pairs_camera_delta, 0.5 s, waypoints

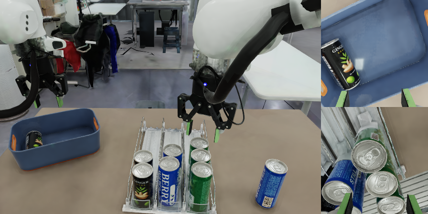R 107 72 611, -4 92 39, 90 20 -38, 65. L -355 -7 764, 2 86 50, 100 -3 3, 64. Camera 558, 1 -87 -49

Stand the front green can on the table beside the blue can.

R: position x=-6 y=+28 z=-61 rotation rx=+6.3 ry=+14.0 rz=+5.0 grip=+1 | L: position x=-47 y=+2 z=+21 rotation rx=-13.3 ry=-16.2 rz=+1.5 grip=+1
